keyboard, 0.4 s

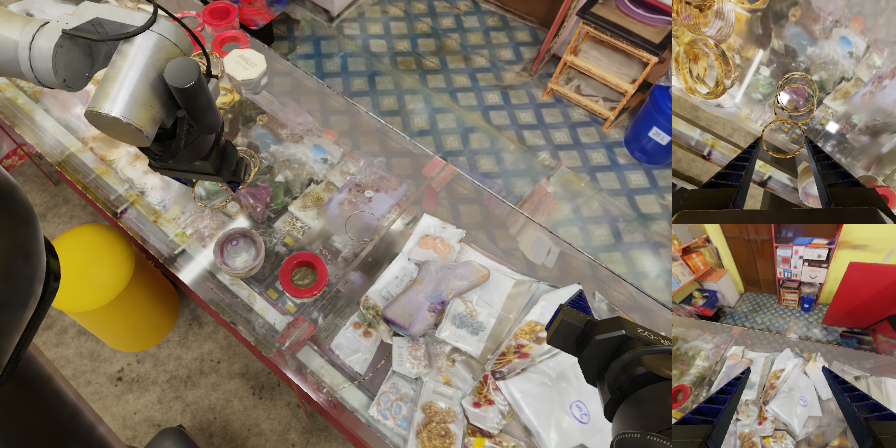R 282 463 137, 33 60 73, 90 3 -43, 103. L -189 661 408, 3 98 20, 99 0 -14, 65. Camera 697, 0 89 46, 100 0 0

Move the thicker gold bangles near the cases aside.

L> a26 f18 s12 k5 e4 j1 x12
